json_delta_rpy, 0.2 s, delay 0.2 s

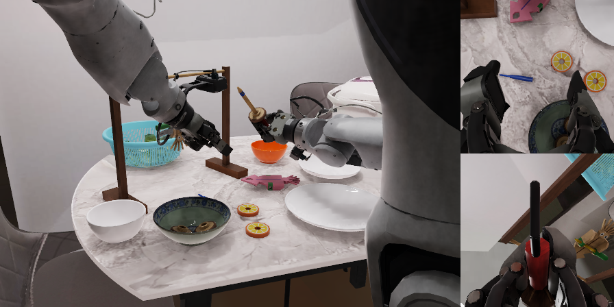R 490 -128 165, 100 5 -1, -4 74 -67, 7. L 419 65 157, 2 -74 -67, -100 -1 -2, 68. Camera -193 560 407, 71 -63 -32, -66 -75 0

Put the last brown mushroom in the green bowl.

{"right": {"grip": 0.00}, "left": {"position": {"x": 8.5, "y": -22.5, "z": 10.8}, "rotation": {"roll": -5.8, "pitch": 0.0, "yaw": 0.5}, "grip": 0.57}}
